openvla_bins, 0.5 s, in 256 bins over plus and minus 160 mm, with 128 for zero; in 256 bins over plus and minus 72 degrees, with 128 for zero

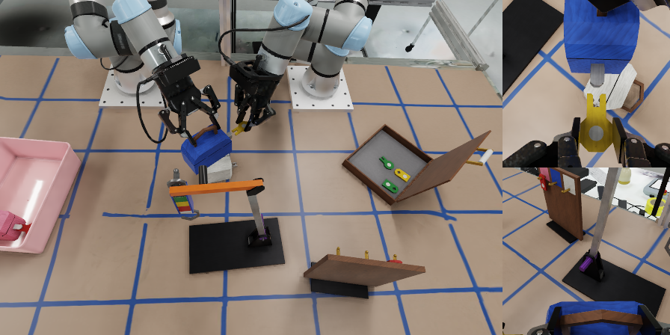R -111 -79 676, 47 83 29, -76 55 -35, 71. L -20 -122 771, -37 68 63, -65 -68 35, 33. Camera 838, 6 -50 -86

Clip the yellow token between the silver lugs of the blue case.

128 128 128 128 128 128 90 122 132 125 129 128 129 0
